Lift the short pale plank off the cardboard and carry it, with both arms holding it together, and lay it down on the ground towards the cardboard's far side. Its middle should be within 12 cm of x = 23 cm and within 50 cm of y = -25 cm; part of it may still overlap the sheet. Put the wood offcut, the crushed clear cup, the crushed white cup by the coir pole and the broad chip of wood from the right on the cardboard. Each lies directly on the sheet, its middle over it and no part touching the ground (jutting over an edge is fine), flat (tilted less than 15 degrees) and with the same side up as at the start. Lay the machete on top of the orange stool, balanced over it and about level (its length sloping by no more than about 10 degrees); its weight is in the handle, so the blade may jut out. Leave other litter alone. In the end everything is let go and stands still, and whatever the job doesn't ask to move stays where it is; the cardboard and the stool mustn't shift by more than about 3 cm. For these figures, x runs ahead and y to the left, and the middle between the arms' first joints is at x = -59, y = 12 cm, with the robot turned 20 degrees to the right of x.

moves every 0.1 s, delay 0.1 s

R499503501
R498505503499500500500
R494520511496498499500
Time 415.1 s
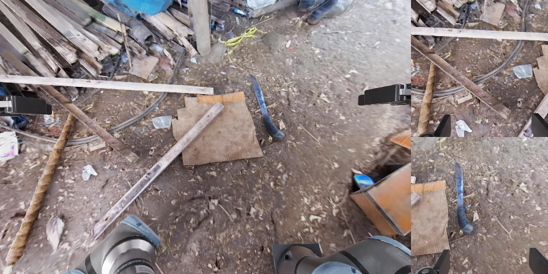C565 R592591314500588548600499502088 L408593308499588547600500502088

R489534519493497498500
R482554530488495498494
R477570538485494497494
R474582544482493497491
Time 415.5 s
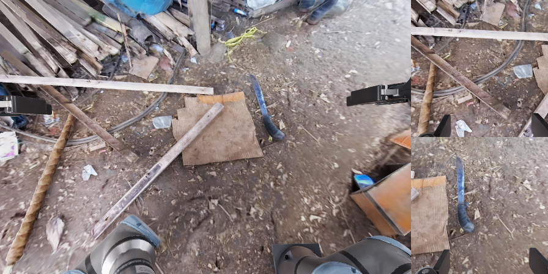C565 R589598319500590543600498505088 L408593308499588547600500502088

R472590548481493497490
R471594549480492497494
R470596550480492498494
R471597548481492498494
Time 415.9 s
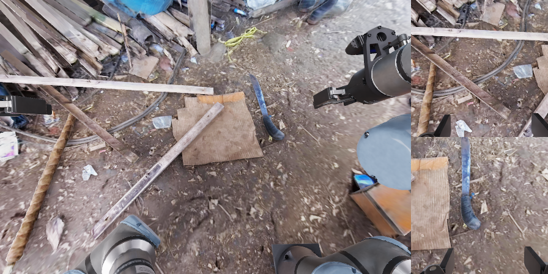C565 R583618330500596529599497511079 L408593308499588547600500502088

R472597547481492498495
R474595544483493499494
R476595541484493499495
R479591535486494499500
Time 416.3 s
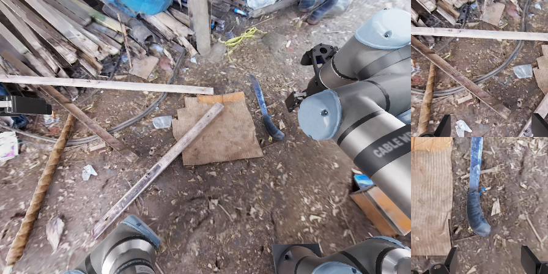C565 R576641341500599513598498518073 L408593308499588547600500502088

R482588530488495500500
R487578523491497500500
R490569517494498500500
R494555511496499500500
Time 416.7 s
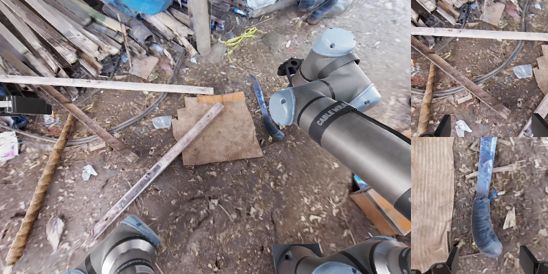C565 R572662349500600503597499523071 L408593308499588547600500502088

R496543507
R498530503
R499520501
R500512500
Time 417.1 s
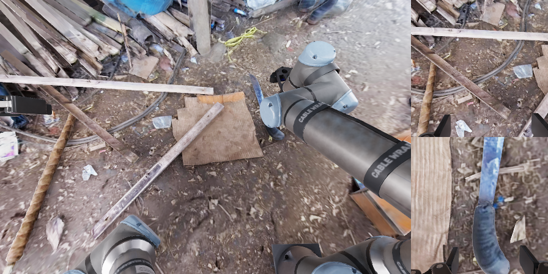C565 R570673351500600501597500523071 L408593308499588547600500502088

R500507500
R500504500
R500502500
hold
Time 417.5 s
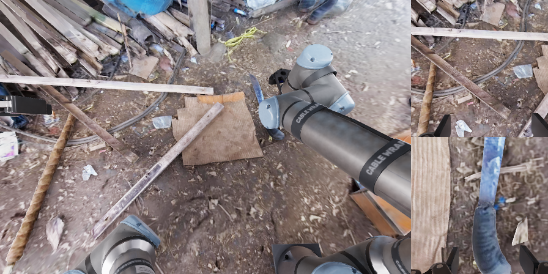C565 R570675351500600500597500523071 L408593308499588547600500502088

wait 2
R500504500
R500508500
R500521501
R500533501
R500540501
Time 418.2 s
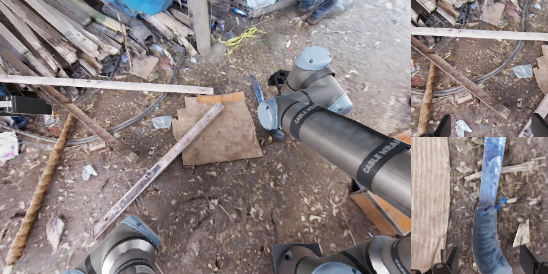C565 R570677351500600500597500523071 L408593308499588547600500502088

R500544501
R500537500
R500529500
R500520500
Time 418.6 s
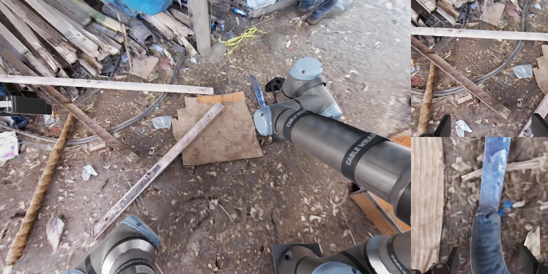C565 R570687352500600500597500523071 L408593308499588547600500502088

R500512500
R500507500500501500460
R500504500500501500460
R500502500500501500460
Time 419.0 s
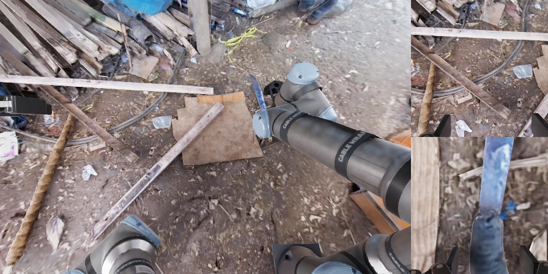C565 R570691352500600500597500523071 L408593308499588547600500502088

hold
R500500500500500500460
R500500500500500500460
R500500500500500500460
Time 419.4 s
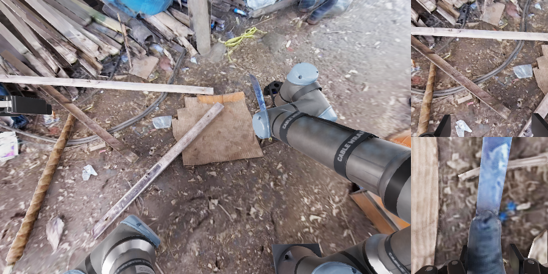C565 R570691352500600500597500523049 L408593308499588547600500502088

R500496500500500500460
R500493500
R500476500
R500458500
R507435497
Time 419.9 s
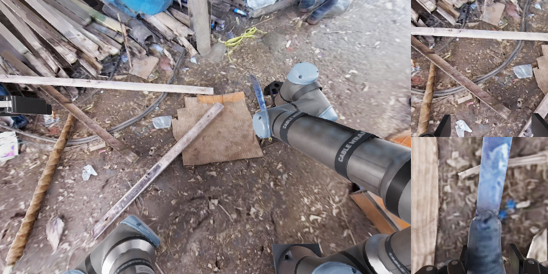C565 R570690351500600499597500522049 L408593308499588547600500502088

R515419492
R537423478501499500490
R556433465
R573452454501497500490
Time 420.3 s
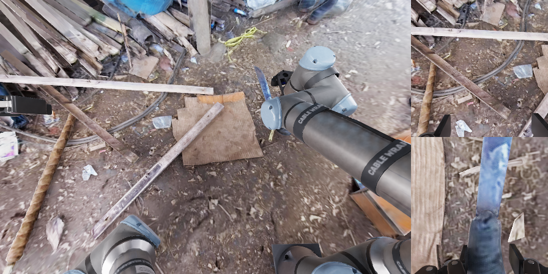C565 R574674349500600500597500522049 L408593308499588547600500502088

R585469446500497500490
R591483441500497500490
R595491439500497500490
R596495438500497500490
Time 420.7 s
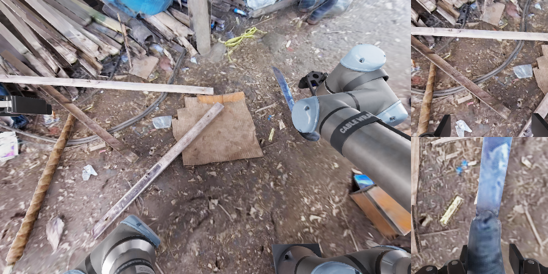C565 R593665337500600500597500524049 L408593308499588547600500502088

R596497437501497500490
R596498437501497500490
R596498437501497500490
R596498437500497500490
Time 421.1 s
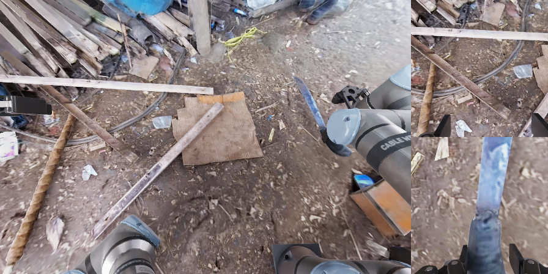C565 R616664322500600500596500527049 L408593308499588547600500502088

R597498437500496500490
R597498437500496500490
R597498436500496500490
R596499436500497500490
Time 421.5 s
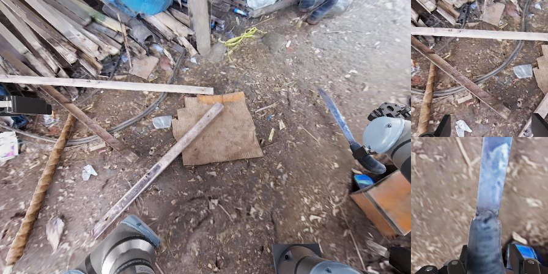C565 R639664307500600500596500529049 L408593308499588547600500502088

R596499437501497500490
R594504439
R592509441501497499490
R579524450
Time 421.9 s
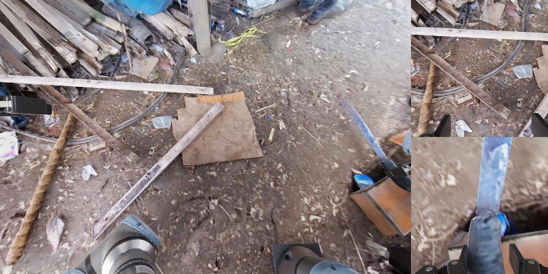C565 R662665292499600500595501531049 L408593308499588547600500502088

R567537457
R547540470
R530539481
R516531489
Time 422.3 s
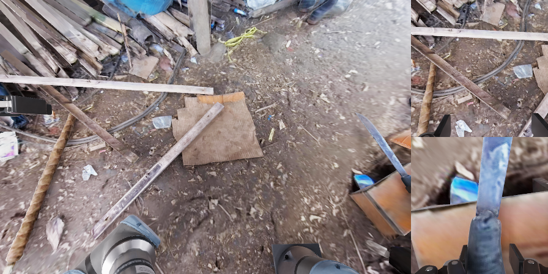C565 R678672282500600500594500533049 L408593308499588547600500502088

R508522495
R504514498
R502508499
R501504499
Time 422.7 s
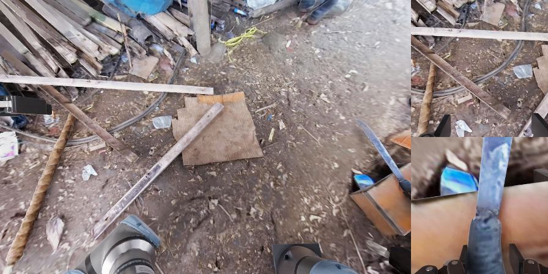C565 R681678280500600500594500533049 L408593308499588547600500502088

R501502499
hold
hold
hold
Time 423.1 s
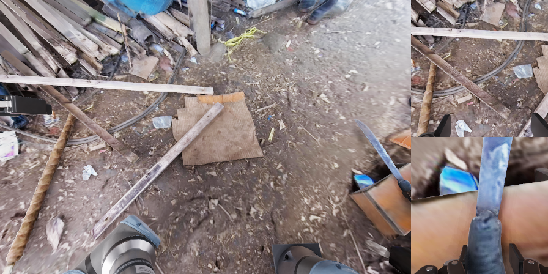C565 R681679280500600500594500533049 L408593308499588547600500502088

hold
hold
R500499500500499500526
R500499500500499500526
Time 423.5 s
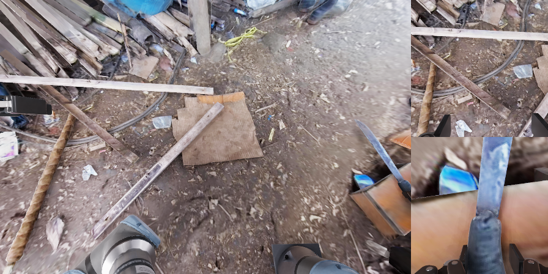C565 R681679279500600500594500533049 L408593308499588547600500502088

R500499500500500500526
R500498500500500500526
R500495500500500500519
R500491500
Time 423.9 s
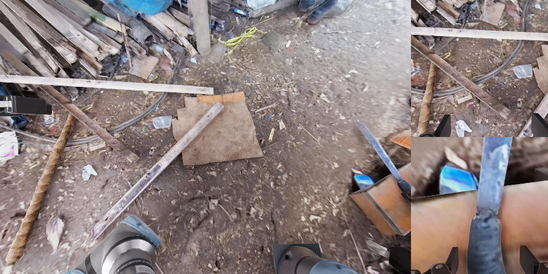C565 R681679279500600500594500534073 L408593308499588547600500502088

R499473501
R499456502
R479443508500503500500
R460434514500506500500
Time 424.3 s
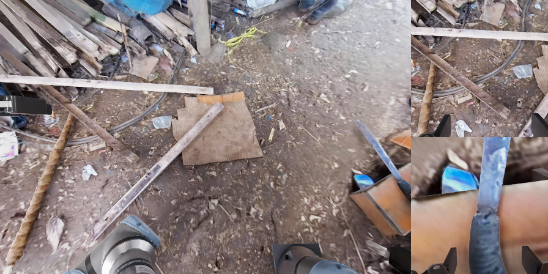C565 R681674279500600500594500534075 L408593308499588547600500502088

R435444522500510500500
R416456527500513500500
R403472531500515500500 L500501499
R394485532500516500500 L501503499
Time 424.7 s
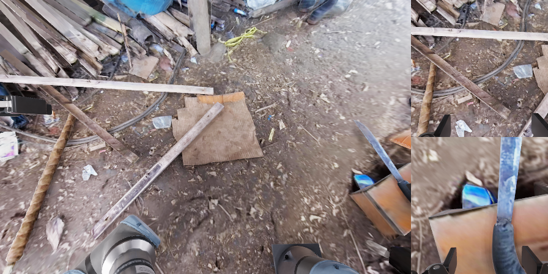C565 R668661284500600500596500527075 L408593308499588547600500502088

R391492533500517500500 L502507496499502501500
R389496533500517500500 L504512493498503501500
R388498533500517500500 L507521488496507503500
R388499533500517500500 L510530482494509503500
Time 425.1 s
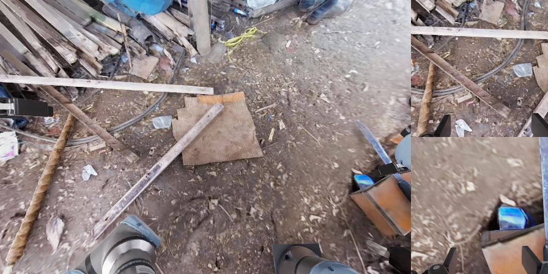C565 R643658293500600500599500513075 L409595307499589546600501501088

R388500533500517500495 L513542476492513504494
R388500533500517500495 L517550471490515505494
R388500533500517501494 L519557468489518505490
R387500533500517501490 L520561465489519505490
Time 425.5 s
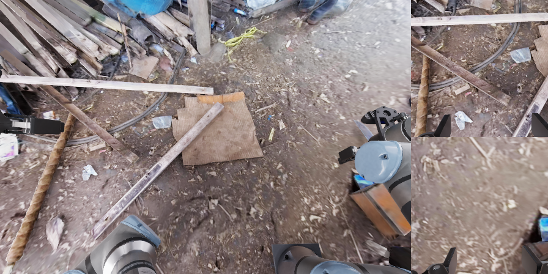C565 R616658302500600500600500499072 L411603302500591541600504491086

R387500533500517501500 L521563464489520505491
R386500533500517500500 L521564463489520505494
R386500534500518500500 L521564463489520504493
R386499534500518500500 L521564464489520504494
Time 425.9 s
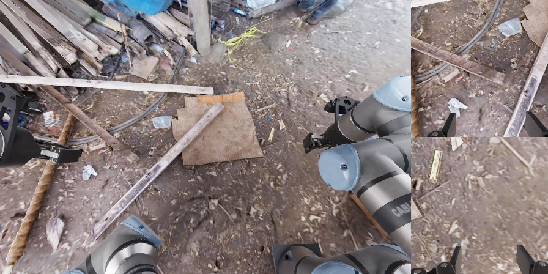C565 R590658310500600500599500485065 L416618293502595532597507475077

R386499535500518500500 L521564465489520503493
R386499535500517500500 L520564466489519502494
R386500535500517500500 L519564467490519502493
R386500534500517500500 L518563468490518502495
